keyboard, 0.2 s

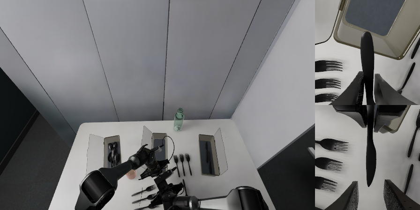R 47 847 211, -2 89 45, 87 -20 45, 29. L 10 882 299, 25 97 -5, 87 -21 45, 9. Camera 976, 0 73 68, 100 -1 0

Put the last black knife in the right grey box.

R> a1 f18 w10 L> x9
